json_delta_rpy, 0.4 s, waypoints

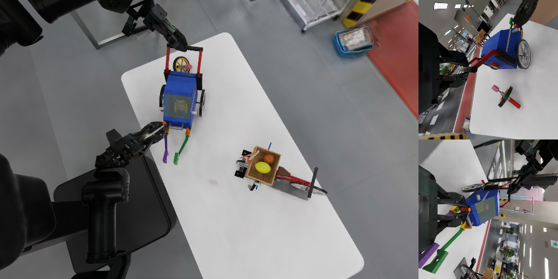R 387 141 114, 89 33 -33, 39 -91 12, 12. L 587 357 216, 46 -67 -59, 48 74 -47, 16. Camera 449 -166 899, 10 22 -97, 91 -42 0

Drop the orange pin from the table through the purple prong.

{"right": {"position": {"x": -2.1, "y": -3.0, "z": -12.0}, "rotation": {"roll": -0.7, "pitch": -0.2, "yaw": 0.1}, "grip": 0.00}, "left": {"position": {"x": 0.0, "y": -0.1, "z": 0.1}, "grip": 0.00}}
